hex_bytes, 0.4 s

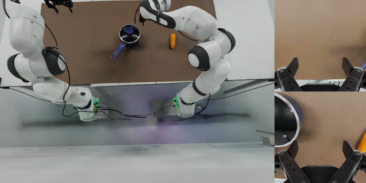R 91 948 724, 0 100 -1, 98 0 20, 87. L -466 808 700, 2 100 -7, 100 -2 5, 87. Camera 1137, 0 98 21, 100 0 0

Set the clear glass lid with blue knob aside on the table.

84151B84080080080001A800800800800800800012
